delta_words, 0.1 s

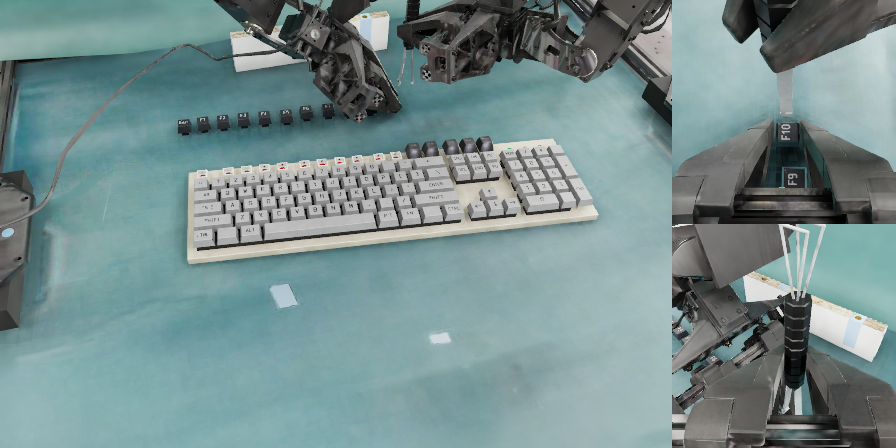R 89 364 649, -79 14 60, 60 0 80, 11. L 77 469 643, 75 65 14, 18 0 -98, 16. Camera 487, 1 74 67, 100 -1 0

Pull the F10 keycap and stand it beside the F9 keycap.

R right 5 up 6 near 2 tipleft 1 close 11 L left 2 down 5 near 3 tipleft 1 open 16
